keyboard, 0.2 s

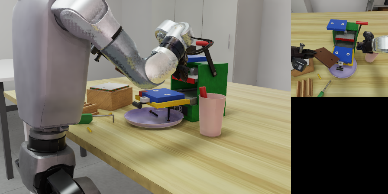R 108 136 852, 29 77 57, -71 -23 67, 21. L -91 98 985, 78 59 -22, 58 -81 -12, 9. Camera 291, 0 22 97, 100 0 0

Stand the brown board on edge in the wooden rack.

R> x1 L> a12 f1 w3 e4 j7 x9
